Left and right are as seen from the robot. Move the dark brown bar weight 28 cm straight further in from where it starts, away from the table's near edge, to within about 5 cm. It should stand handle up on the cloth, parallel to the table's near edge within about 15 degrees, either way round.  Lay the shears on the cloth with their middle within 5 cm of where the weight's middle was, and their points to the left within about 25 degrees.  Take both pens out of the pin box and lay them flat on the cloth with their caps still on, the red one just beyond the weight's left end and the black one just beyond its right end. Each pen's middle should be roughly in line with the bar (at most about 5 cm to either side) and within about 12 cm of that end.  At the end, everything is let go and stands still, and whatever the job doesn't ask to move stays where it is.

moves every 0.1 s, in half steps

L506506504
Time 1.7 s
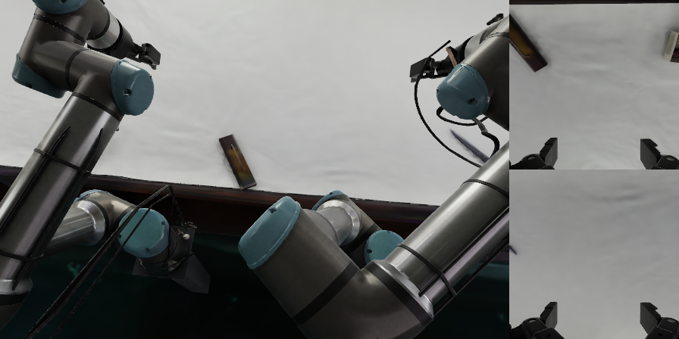C562 R608632381506587550400502509087 L427639398502589546401497510088

L527526512496496496500
L556556522489492491500
L593594533481486487500
L629634536474482482500
L661670529468476480500
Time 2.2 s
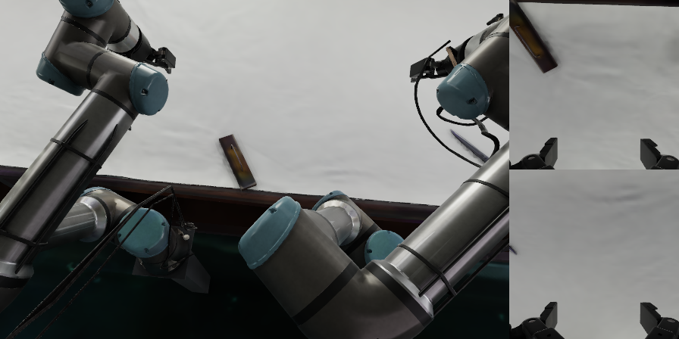C562 R608632381506587550400502509087 L436649401505591540400503505088

L684700516462470481500
L647662506469476486500
L656678488467472489500
L656690468463468491500
L664712447461464495500
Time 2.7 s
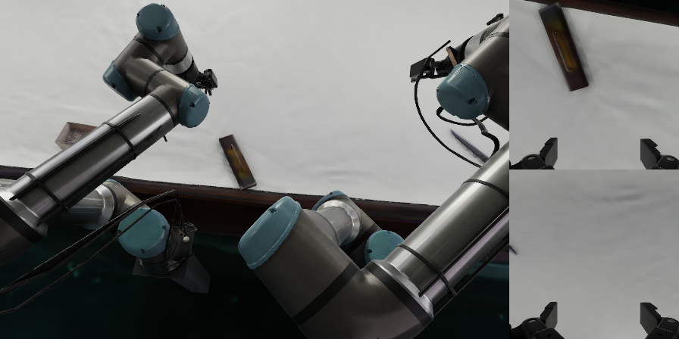C562 R608632381506587550400502509087 L461676402508597525401510490088

L628670450468470497500
L623674434468468501500
L610670421470468504500
L601672410470468506500
L587664407473468508500
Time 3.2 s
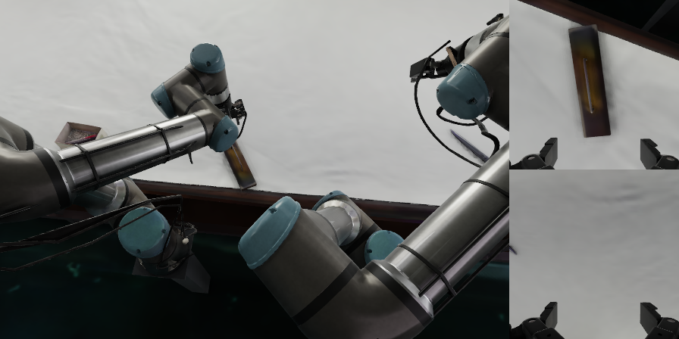C562 R608632381506587550400502509087 L479703392505600509404507472088

L567640412477472510500
L547604432483478509500
L528568454489486507500
L516540473494492504500
L509520485
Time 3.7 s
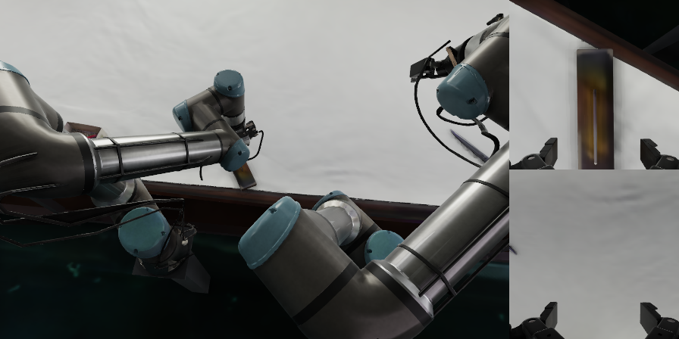C562 R608632381506587550400502509087 L486717383500600501408500462088

L505510492
L504506496
L502504498
hold
hold
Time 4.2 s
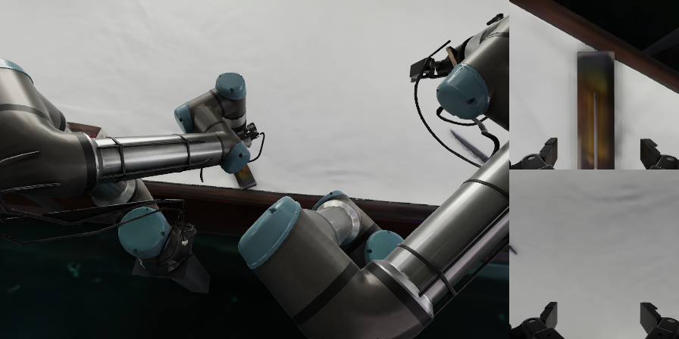C562 R608632381506587550400502509087 L487718382500600500408500461088

hold
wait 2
L500504500500500500460
L502512500500500500460
L504520498500500500460
L506530498
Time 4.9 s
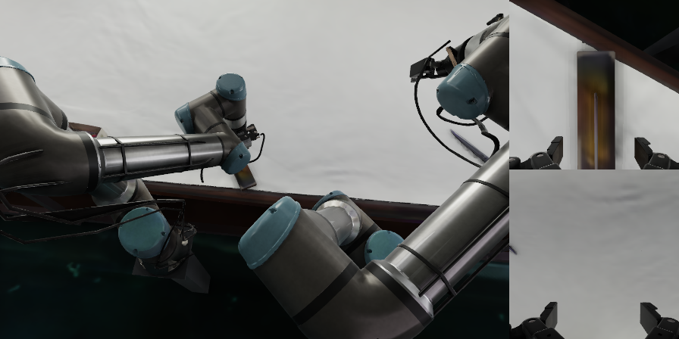C562 R608632381506587550400502509087 L487720382500600500408500461070

L506536498500498500460
L504538498500498500472
L502530500500498500487
L502530500500498500487
L500528500500498500492
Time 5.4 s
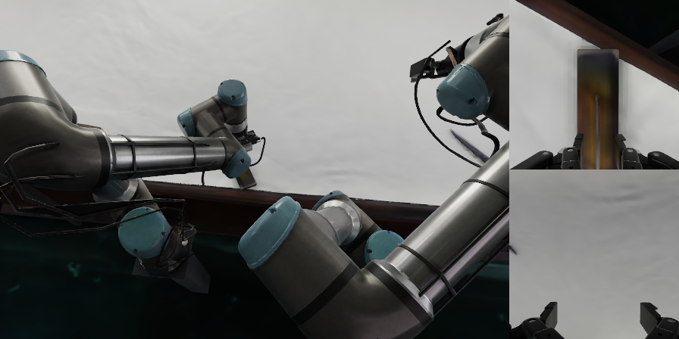C562 R608632381506587550400502509087 L488725382500600500408500460035

L500526500
L500524500
L500522500
L500518500
L500514500
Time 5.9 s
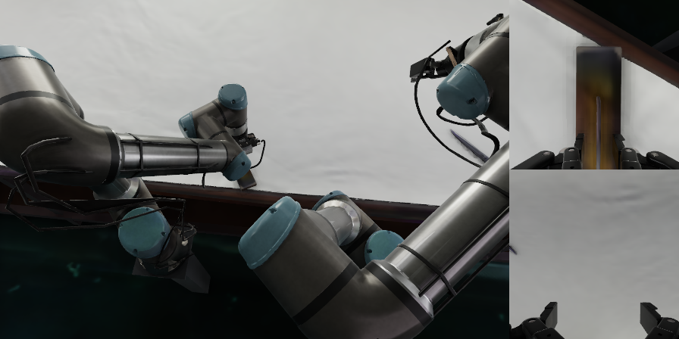C562 R608632381506587550400502509087 L488728382500600500408500460034

L500510500
L500508500
L500504500500500500466
L500502500500500500466
L500500500500500500466
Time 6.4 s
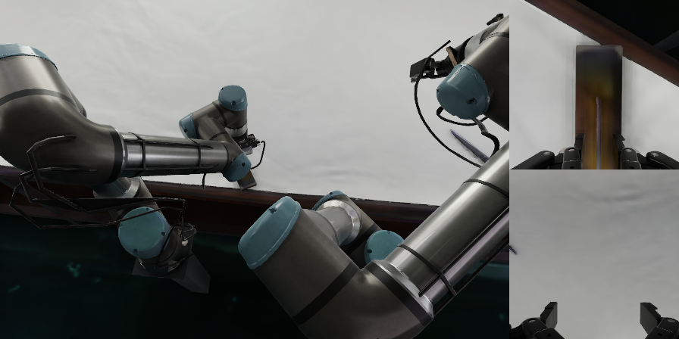C562 R608632381506587550400502509087 L488729382500600500408500460029

hold
L500500500500500500476
L500500500500500500492
L500500500500500500494
L500500500500500500494
L500488500500500500494
L500476500
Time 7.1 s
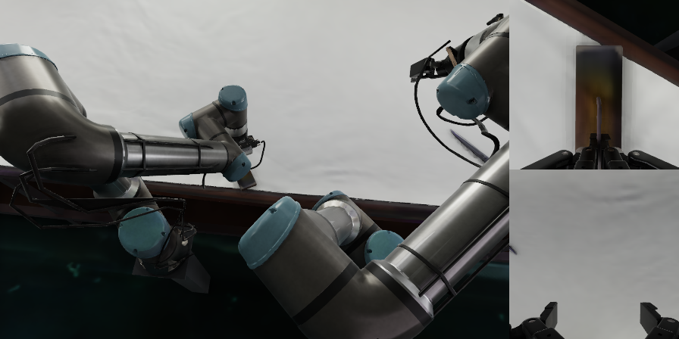C562 R608632381506587550400502509087 L488729381500600500408500460006

L500464500
L504454502
L504460502
L504470502
L504480502
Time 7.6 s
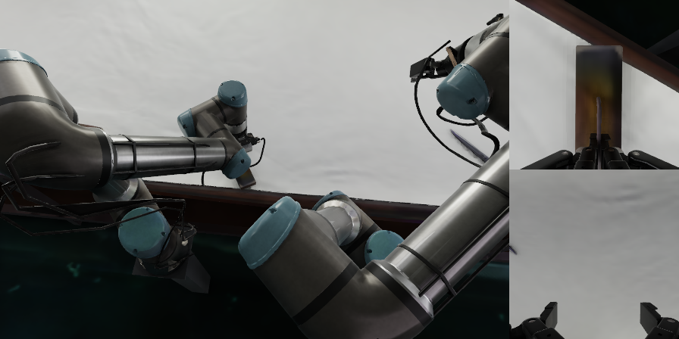C562 R608632381506587550400502509087 L487725381499600500408499460006

L504488502
L504490504
L504494504
L502496502
L502498502
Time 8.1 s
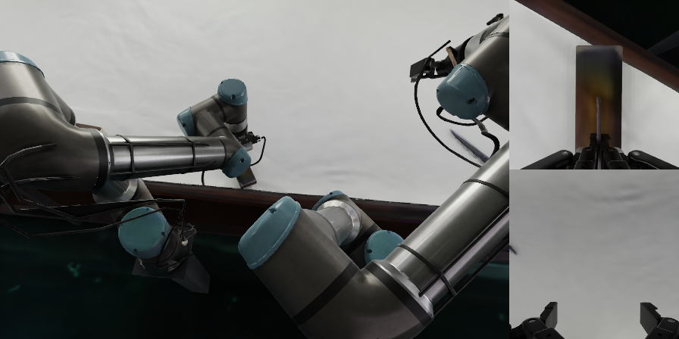C562 R608632381506587550400502509087 L488723381500600500408500460006

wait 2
L505500510500496500494
L515494537500482500494
L530486578498462500494
L544480627498440500494
L552478676498418500494
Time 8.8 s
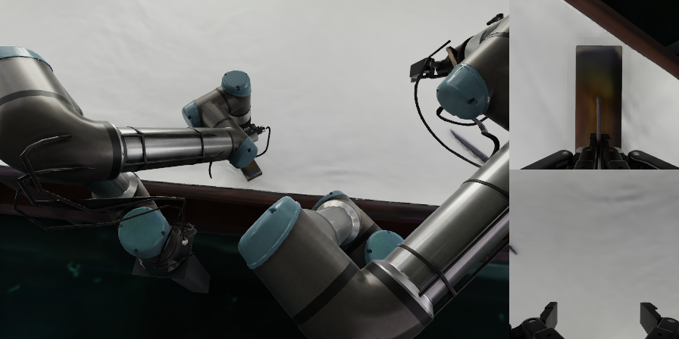C562 R608632381506587550400502509087 L491721390500600500415500448006

L554482720500400500494
L542490753500388500494
L528498704500410500494
L511508714500408500494
L495518713498410500494
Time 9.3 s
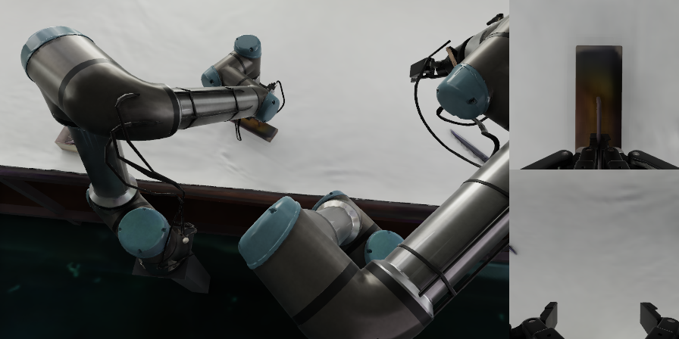C562 R608632381506587550400502509087 L498719422500600500450500413006

L483526714498410500494
L475530697498416500494
L474528655498434500494
L478522604500456500494
L485516559500474500494
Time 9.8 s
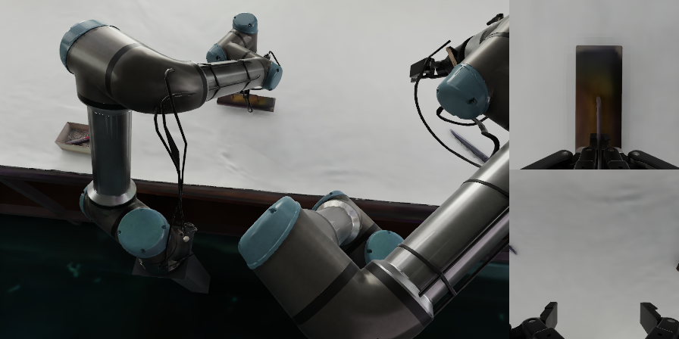C562 R608632381506587550400502509087 L495723448500600500486500401006

L492510531500486500494
L495506514500492500494
L496504506
L498504502
hold
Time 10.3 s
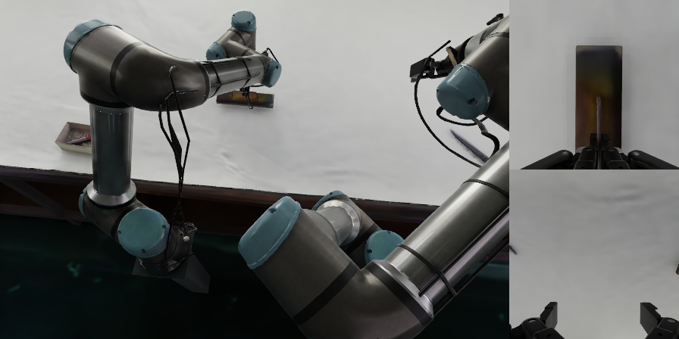C562 R608632381506587550400502509087 L494723451500600500491500400006

hold
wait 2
L500506500
L500512500
L500520498
L500524498
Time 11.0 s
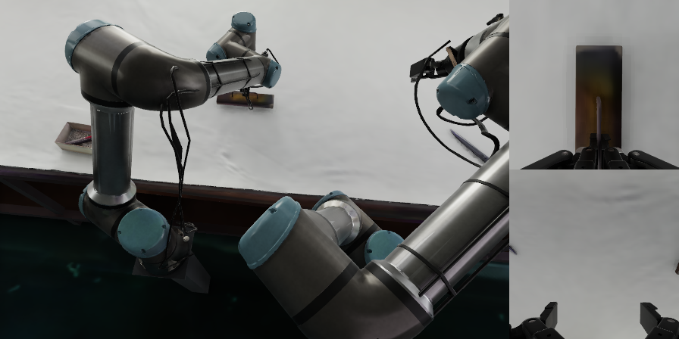C562 R608632381506587550400502509087 L494725451501600500492500400006

L500526498
L500524498
L500520498
L500516498
L500512498
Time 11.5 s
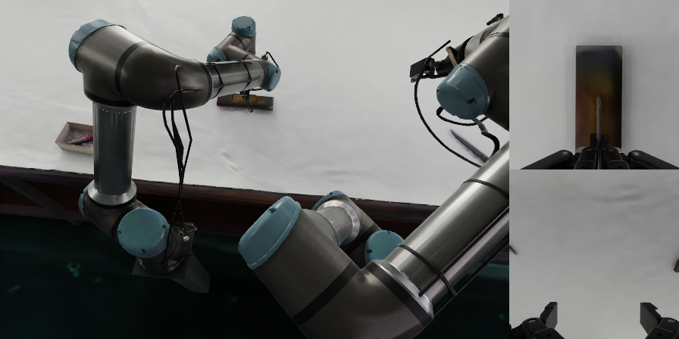C562 R608632381506587550400502509087 L494728451501600500492500400006

L500510498
L500506498498502502528
L500504498498502502528
L500500498498502502528
L500498498500502500528
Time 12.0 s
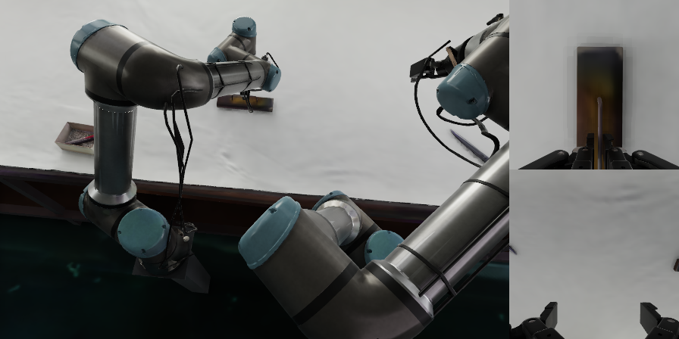C562 R608632381506587550400502509087 L494728452500600500491500400020

L500488498500500500522
L498478496500500500505
L498468496
L498462496
L500458498
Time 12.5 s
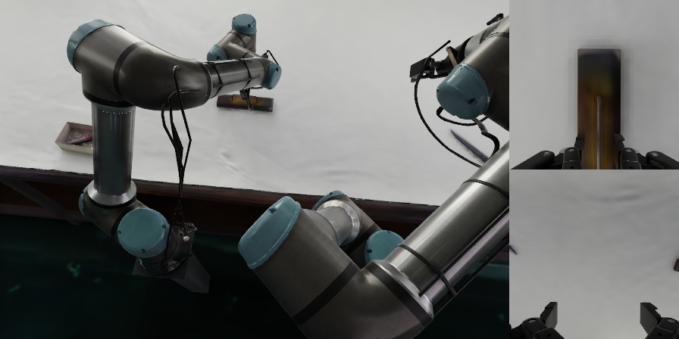C562 R608632381506587550400502509087 L494725451500600500491500400034

L500456498
L500466498
L500476498
L498486498
L498492496
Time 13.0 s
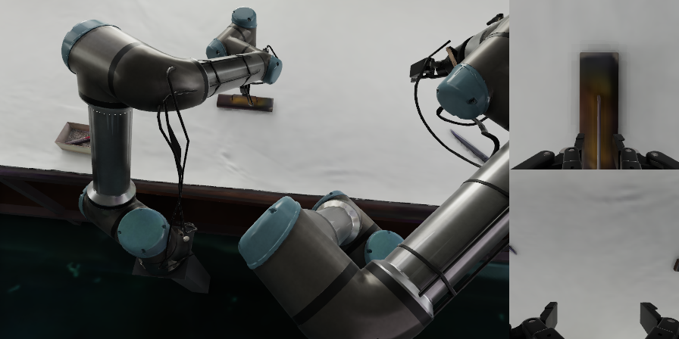C562 R608632381506587550400502509087 L494720452500600500491500400034

L498498496
hold
hold
L500504498
L500504500
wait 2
L484502505
L439502513500496500500
L369500522500490500500
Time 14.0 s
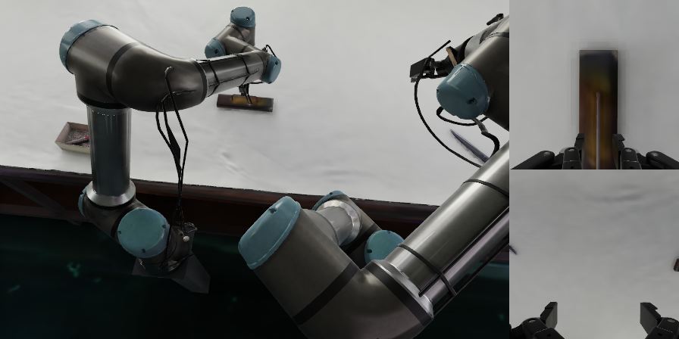C562 R608632381506587550400502509087 L492720452500600500492500400034

L286500529500484500500
L203494526500478500500
L246494516500482500500
L195496496500478500500
L272496490500484500500
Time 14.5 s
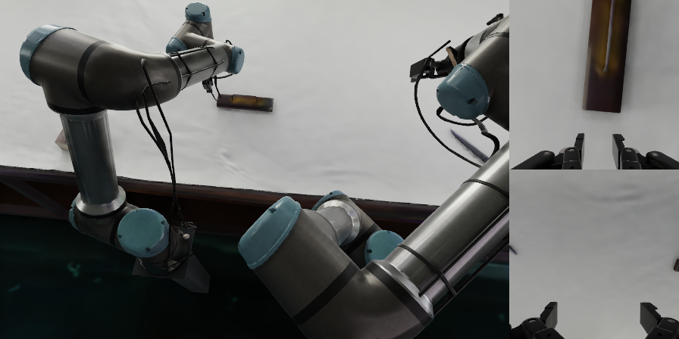C562 R608632381506587550400502509087 L455720455500600500501500400034

L212496467500478500500
L279496467500484500500
L216498436500478500500
L281498443500482500500
L224498406500478500500
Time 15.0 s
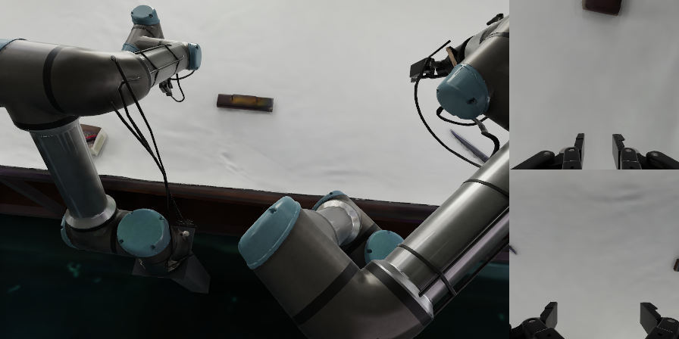C562 R608632381506587550400502509087 L417720449500600500511500401034

L289498420500482500500
L242498380500478500500
L304498401500482500500
L268500362500478500500
L327500389500484500500
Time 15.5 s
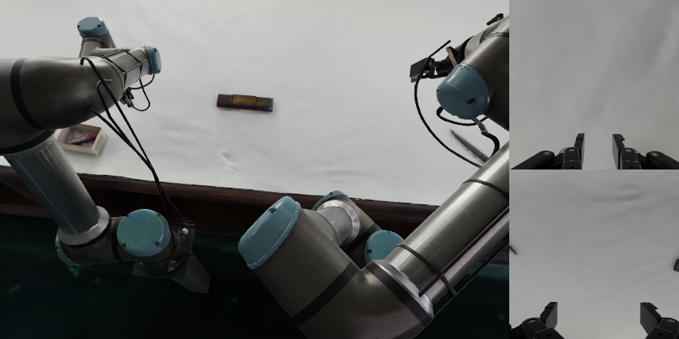C562 R608632381506587550400502509087 L383720434500600499522500402034

L302500353500480500500
L298502327502478500500
L338500356502482500500
L345500348502482500500
L373500360500484500500
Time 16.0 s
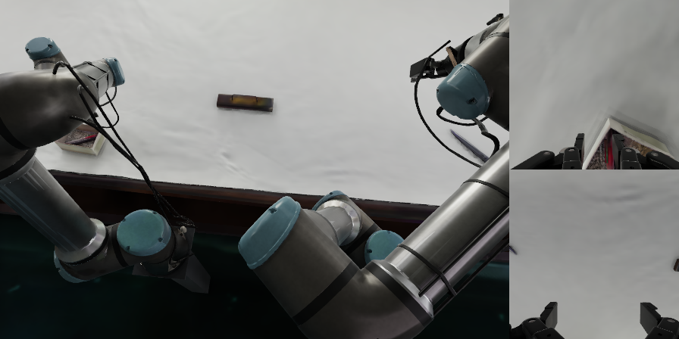C562 R608632381506587550400502509087 L356721412500600500531500405034

L398500384500488500500
L431500415500492500500
L458500447
L478498472
L489498487
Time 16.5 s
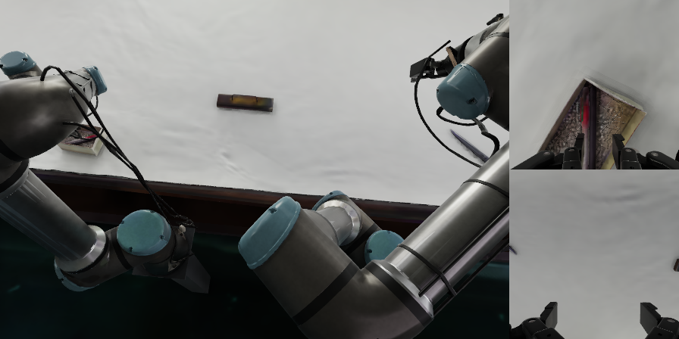C562 R608632381506587550400502509087 L346721400500600500535500406034

L496498494
L498498498
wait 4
L494500502
L488502505
L479506508
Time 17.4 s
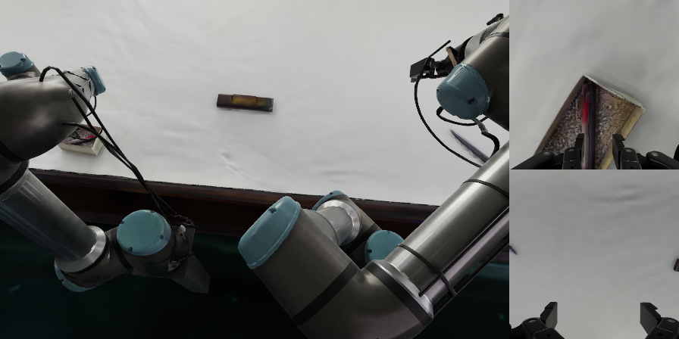C562 R608632381506587550400502509087 L345721399500600500535500406034

L471510510
L471518510
L471526510
L479532510
L485538507
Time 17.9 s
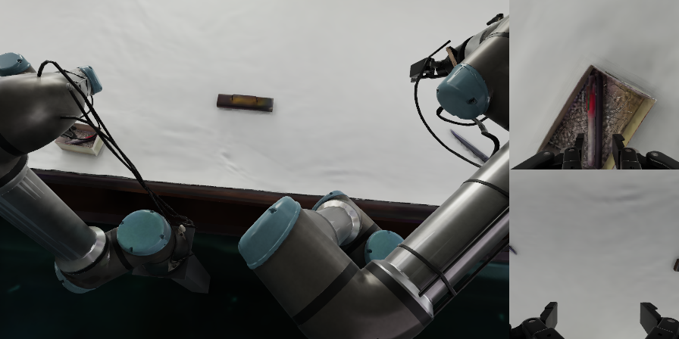C562 R608632381506587550400502509087 L341723401500600500535500406034

L490542505
L494544502
L498546500
L500548500
L500548500
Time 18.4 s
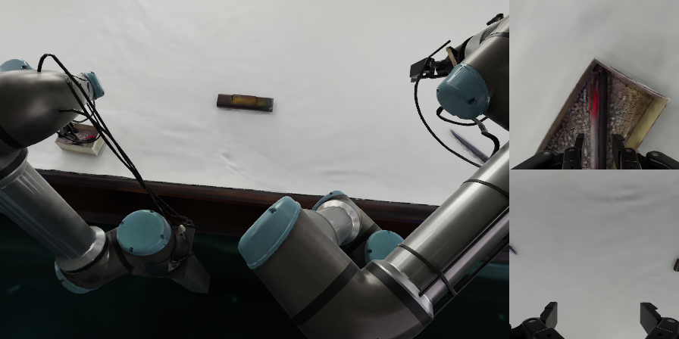C562 R608632381506587550400502509087 L340729401500600500535500406034

L500548500
L500542500
L500536498
L500528498
L502522498
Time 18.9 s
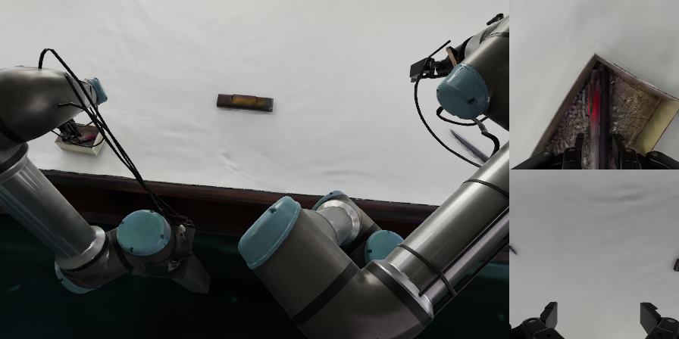C562 R608632381506587550400502509087 L340734401500600500535500406034

L502516498
L502512498
L502508500500500500466
L500506500500500500466
L500504500500500500466
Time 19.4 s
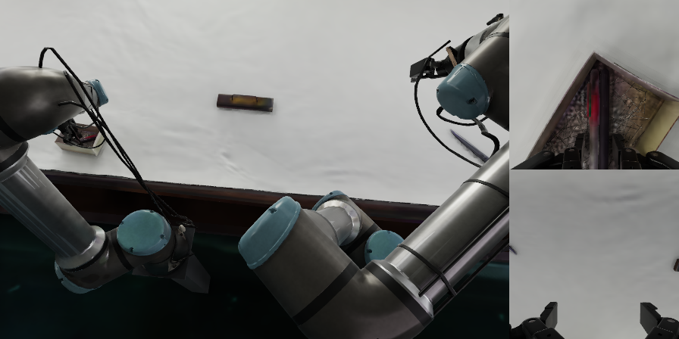C562 R608632381506587550400502509087 L340736401500600500535500406029

hold
L500502500500500500476
L500500500500500500482
L500500500500500500482
L500500500500500500482
L500488500
L500476500
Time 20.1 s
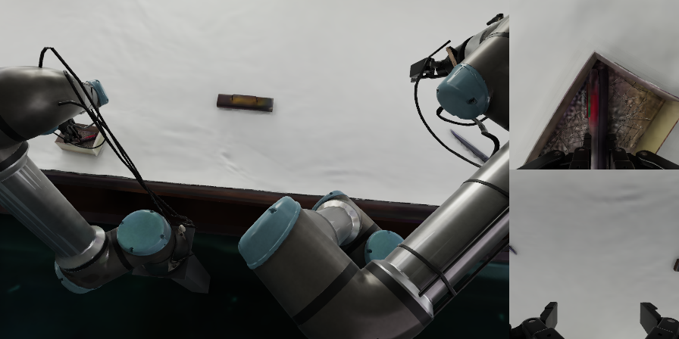C562 R608632381506587550400502509087 L340736401500600500535500406018

L502464500
L500454500
L500448502
L498446502
L498446502
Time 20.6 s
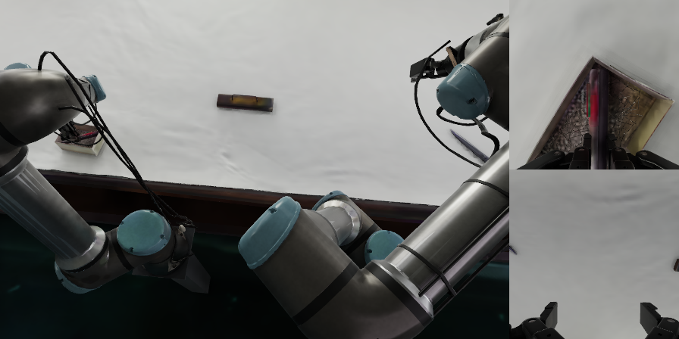C562 R608632381506587550400502509087 L340731401500600500535500406018

L498444502
L498444502
L498444502
L500456502
L500468502
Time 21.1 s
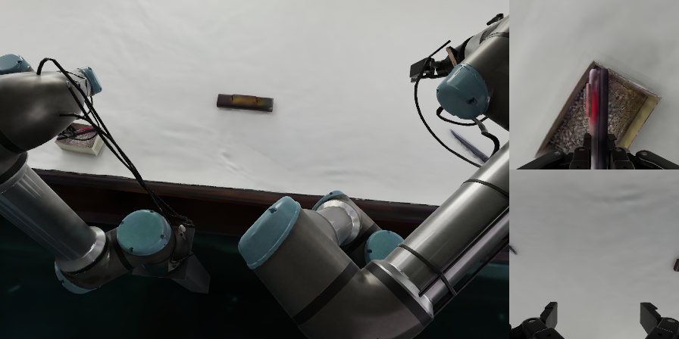C562 R608632381506587550400502509087 L340724401500600500535500406018

L500478502
L498486502
L498490502
L498492502
L500496500
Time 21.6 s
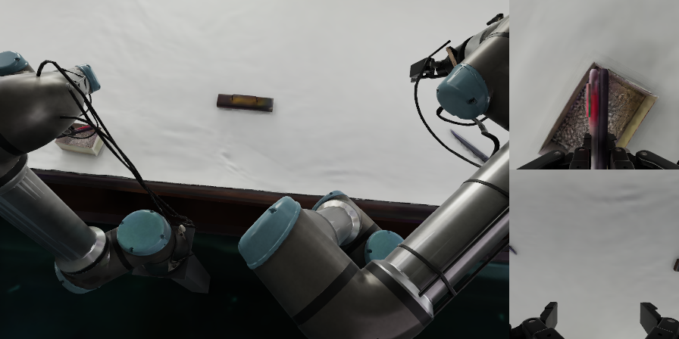C562 R608632381506587550400502509087 L340722401500600500535500406018

L500498500
hold
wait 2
L505502508498504498490
L518504527498516498490
L543506559498534500490
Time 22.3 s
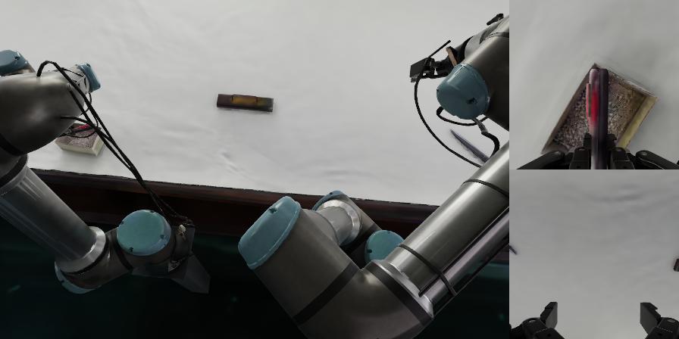C562 R608632381506587550400502509087 L341721402500600500533500406018

L574508596500558500490
L609510634500580500490
L645512663500602500490
L683514686500620500490
L652512648500596500490
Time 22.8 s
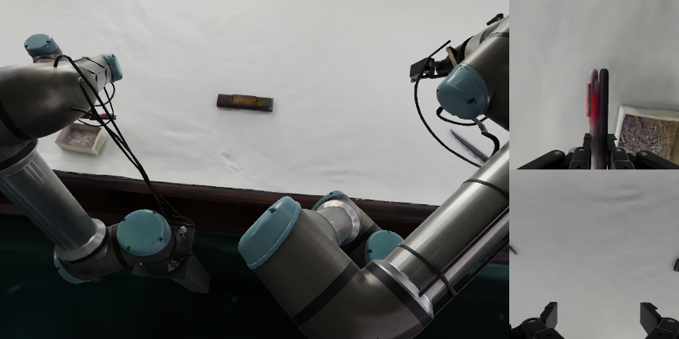C562 R608632381506587550400502509087 L357722422500600500492500400018

L681516654498606500490
L709518656498616500490
L672516623498594500490
L709518630498608500490
L737520628500616500490
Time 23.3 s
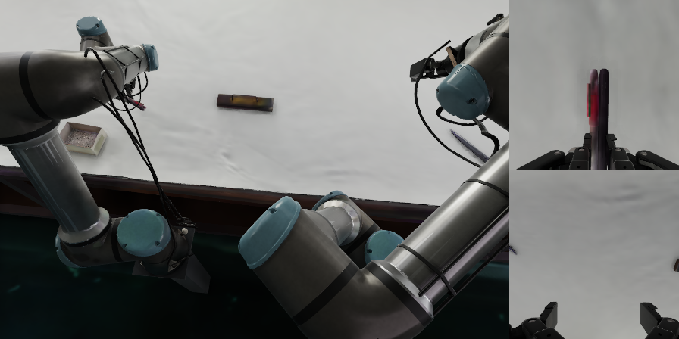C562 R608632381506587550400502509087 L385724444500600500441500419018

L694516599500594500490
L724518597500604500490
L742520587500608500490
L694518565498586500490
L711520559498592500490
